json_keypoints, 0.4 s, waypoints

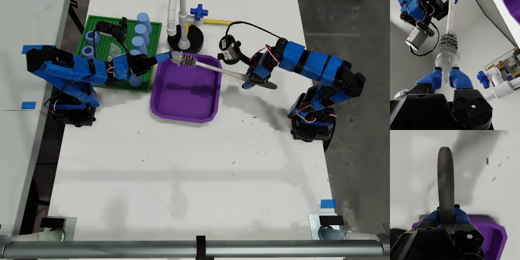R 70 -143 93, 10 21 -97, -99 11 -8, 10. L 99 75 158, 35 -93 12, 64 14 -75, 8. Camera -276 -11 672, 33 0 -94, 6 -100 2
{"right": {"points": [58.2, -167.5, 209.7, 84.5, -144.2, 94.0, 55.0, -141.1, 91.8]}, "left": {"points": [57.3, 187.0, 142.9, 107.9, 77.3, 147.1, 89.7, 73.4, 168.4]}}

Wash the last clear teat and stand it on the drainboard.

{"right": {"points": [58.4, -165.1, 209.5, 79.8, -141.6, 93.3, 60.0, -139.4, 91.8]}, "left": {"points": [58.4, 186.7, 144.7, 106.6, 76.6, 151.8, 93.8, 73.8, 166.9]}}
